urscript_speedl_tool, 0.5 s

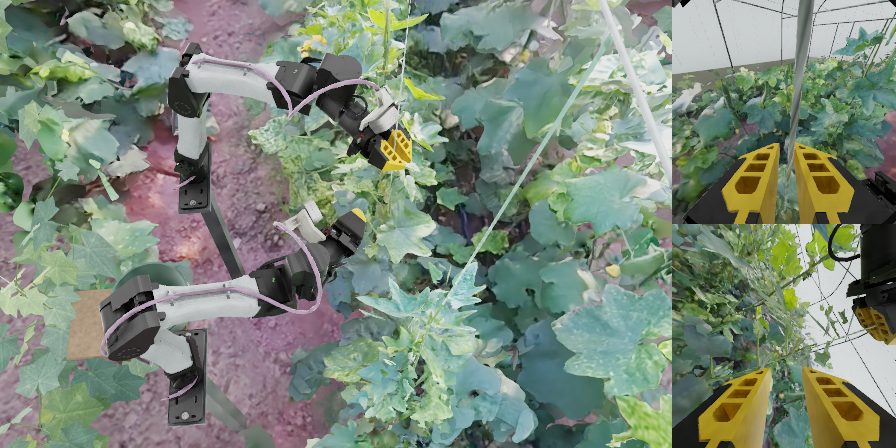R 18 1022 535, 50 11 86, 41 -90 -13, 31. L 107 890 580, 74 20 -65, -65 -4 -76, 14. Camera 2046, -1 89 45, 100 2 0

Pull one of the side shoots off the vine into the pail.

speedl(in_tool([0.000, 0.001, 0.000, 0.00, 0.00, 0.00]), a=5) # right
rq_move(173) # right
speedl(in_tool([0.071, 0.005, -0.030, 0.02, 0.20, 0.04]), a=5) # left
rq_move(223) # left
